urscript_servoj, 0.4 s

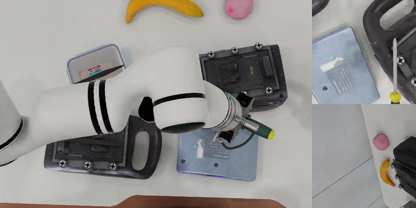R joints -20 99 -78 -83 -65 -70 206, 316 -255 219, 69 66 -30, -56 21 -80, 42. L joints -69 -113 132 81 -55 -69 217, 294 -105 137, 13 -37 -92, 85 -44 30, 17. Camera 139 9 800, 27 7 -96, 2 -100 -7
servoj([-0.3411, 1.7211, -1.3671, -1.4504, -1.1261, -1.2137, 3.5890]) # right
rq_move(90) # right
servoj([-1.2080, -1.9637, 2.3114, 1.4118, -0.9539, -1.2027, 3.7892]) # left
rq_move(186) # left

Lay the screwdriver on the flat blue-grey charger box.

servoj([-0.3397, 1.7198, -1.3669, -1.4492, -1.1246, -1.2149, 3.5866]) # right
rq_move(88) # right
servoj([-1.3279, -2.0541, 2.4021, 1.2182, -1.0618, -1.2350, 3.7007]) # left
rq_move(255) # left
